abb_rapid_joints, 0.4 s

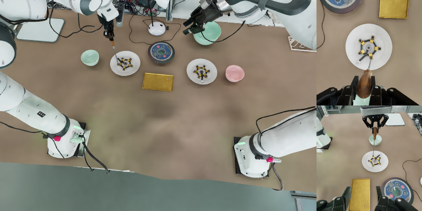R joints 34 -5 -1 -118 50 128 -84, 452 -86 419, -2 71 -71, 100 2 0, 49. L joints -24 -1 -1 -122 1 122 63, 494 308 280, 1 0 -100, -100 -5 -1, 25. Camera -230 -12 1044, 40 3 -92, 9 -100 1
T_ROB_R: MoveAbsJ [33.7,-5.1,-1.2,-118.2,49.8,128.1,-84.4], vmax, fine, tool0;
T_ROB_R: g_MoveTo 48.8;
T_ROB_L: MoveAbsJ [-23.6,-1.2,-1.4,-122.4,0.9,121.8,62.7], vmax, fine, tool0;
T_ROB_L: g_MoveTo 25.0;

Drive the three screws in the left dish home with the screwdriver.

T_ROB_R: g_MoveTo 48.5;
T_ROB_L: MoveAbsJ [-23.6,-2.0,-0.8,-123.7,0.6,121.4,104.3], vmax, fine, tool0;
T_ROB_L: g_MoveTo 0.0;
